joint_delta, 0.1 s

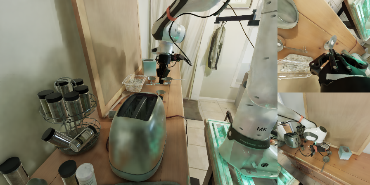R joints -24 8 -22 -124 20 115 -93, 382 -301 90, 2 36 -93, -60 75 27, 8. Camera 271 510 419, 27 -85 -44, -95 -30 -2

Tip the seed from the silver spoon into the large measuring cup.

R461586497612550432425492
